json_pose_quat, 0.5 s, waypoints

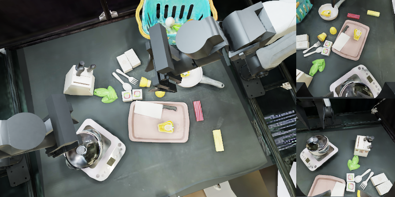R 37 -68 227, 14 82 -56, 98 -18 -2, 57. L -28 164 218, 1 -62 -79, -100 -2 0, 46. Camera -116 -4 723, 21 -8 -97, -34 -94 0
{"right": {"position": [0.037, -0.068, 0.227], "rotation": [0.305, -0.682, -0.562, -0.355], "gripper": 0.057}, "left": {"position": [-0.028, 0.164, 0.218], "rotation": [0.230, 0.676, -0.660, 0.233], "gripper": 0.046}}

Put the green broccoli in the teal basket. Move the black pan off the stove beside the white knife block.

{"right": {"position": [0.061, -0.024, 0.154], "rotation": [0.275, -0.730, -0.499, -0.376]}, "left": {"position": [-0.057, 0.205, 0.180], "rotation": [0.162, 0.710, -0.663, 0.172], "gripper": 0.044}}
